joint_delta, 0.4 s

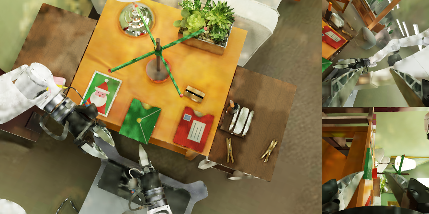R joints -80 -67 1 -58 -43 23 -55, 321 51 35, 78 62 -7, 5 5 100, 65. L joints 33 -17 -1 -91 -69 28 -76, 257 135 275, -29 -89 -35, -61 -11 78, 71. Camera 224 -60 1336, 20 9 -98, 39 -92 0

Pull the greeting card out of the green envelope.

R500500500500500500500499 L508506502500497470474499
